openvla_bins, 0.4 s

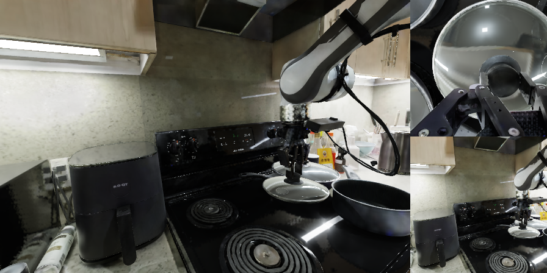R 288 119 539, 6 99 13, -86 11 -49, 42. Camera 365, -5 -99 -15

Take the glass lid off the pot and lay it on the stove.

128 170 135 128 127 127 4
